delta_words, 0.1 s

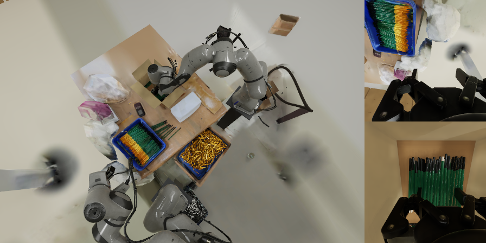R -181 1304 575, 1 100 -2, -68 -1 -73, 79. L -416 944 -64, -34 89 30, -61 3 -79, 89. Camera 1330, 0 97 24, 100 0 0

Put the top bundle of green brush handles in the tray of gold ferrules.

R right 1 down 1 away 3 tipaway 1 ccw 1 tipleft 1 open 1
